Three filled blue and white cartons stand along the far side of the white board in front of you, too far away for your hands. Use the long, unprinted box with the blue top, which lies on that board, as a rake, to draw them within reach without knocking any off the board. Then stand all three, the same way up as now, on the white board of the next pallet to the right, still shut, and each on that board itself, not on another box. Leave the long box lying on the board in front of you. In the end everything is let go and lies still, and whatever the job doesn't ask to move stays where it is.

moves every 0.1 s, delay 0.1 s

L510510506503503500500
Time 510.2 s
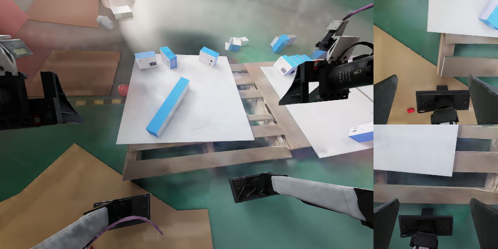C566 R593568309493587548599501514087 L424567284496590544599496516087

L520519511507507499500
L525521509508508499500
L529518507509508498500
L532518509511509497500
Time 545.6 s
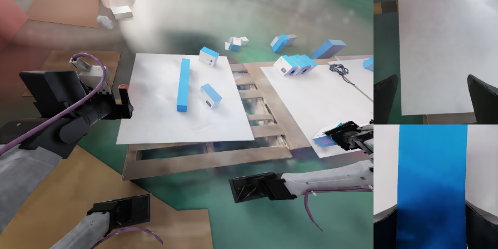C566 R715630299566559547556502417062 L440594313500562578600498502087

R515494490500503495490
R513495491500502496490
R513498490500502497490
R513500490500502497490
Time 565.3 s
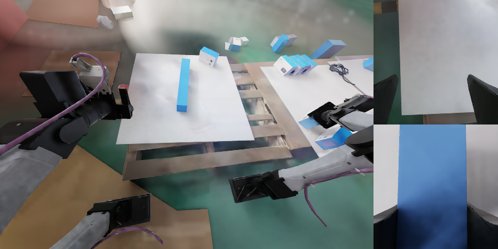C566 R708631329567559546557499418060 L440595313500562578600498502087

R519494498503503497490
R518496498503503498490
R517499497502503498490
R517500497502503498490
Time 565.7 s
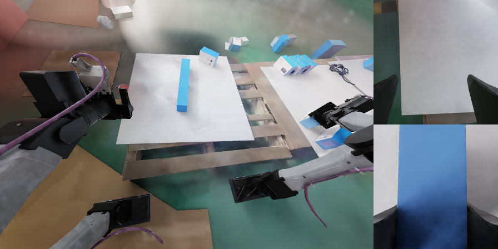C566 R710631329568558546557500418060 L440595313500562578600498502087

R515500496501503499490
R513500495
R512500495
R511500495
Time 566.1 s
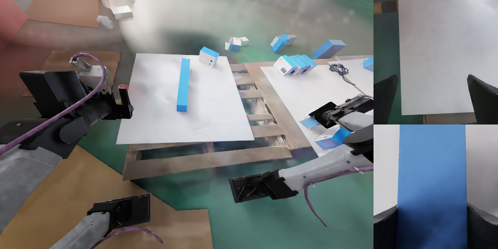C566 R711631330568557546556500417060 L440595313500562578600498502087

R511500495
R511500495
R509500494
R506500495
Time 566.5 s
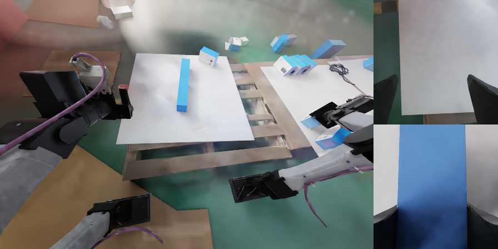C566 R713631330569556546556500417060 L440595313500562578600498502087

R503500496
R502500497
R502500498
R502500498
R501500498
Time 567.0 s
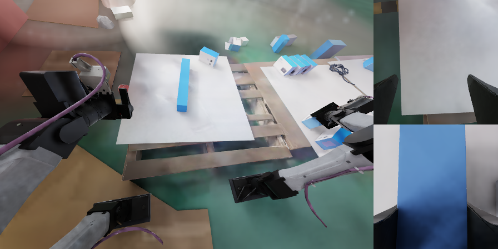C566 R714631329569556546555500416060 L440595313500562578600498502087

hold
hold
R500500499500500500528
R500500499500500500528
R500500499500500500524
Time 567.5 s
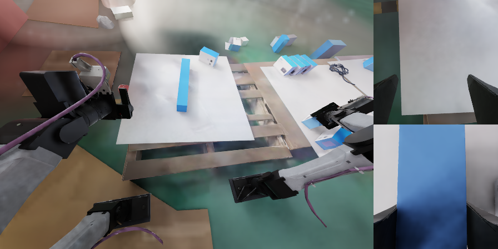C566 R714631328569556545554500416073 L440595313500562578600498502087

R498498503
R496497506
R496497506
R497497505
R489475498
R480453492
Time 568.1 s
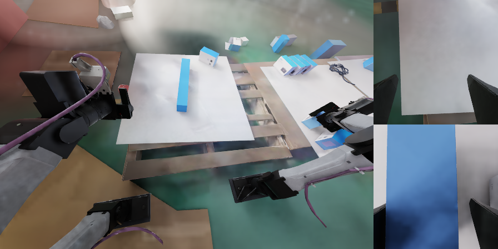C566 R714633326569558543553499415086 L440595313500562578600498502087

R470431490502498497500
R479432496505498494500
R474433498505497494500
R463464500502496498500
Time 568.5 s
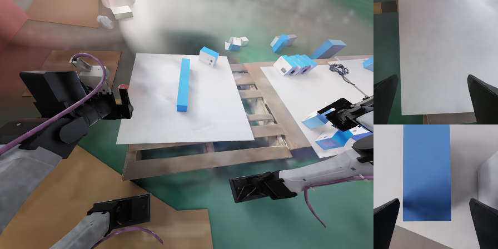C566 R709617323570557544554500416086 L440595313500562578600498502087

R453482503501494500500
R450488507501493499500
R451489507502494499500
R452487506502494498500
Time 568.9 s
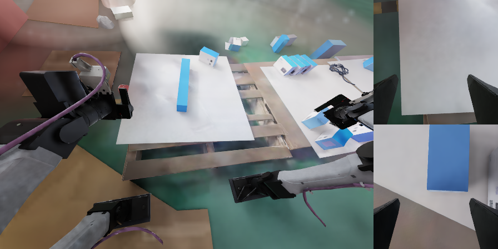C566 R695614324566558548559500419086 L440595313500562578600498502087

R454486506503495497500
R454487505503495497500
R454489505502495497500
R454490504502495497500
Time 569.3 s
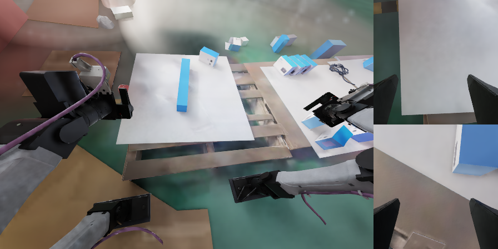C566 R680613326562558553564501423086 L440595313500562578600498502087

R455490504502495497500
R455490503502495498500
R455491503502495498500
R455492503503495498500
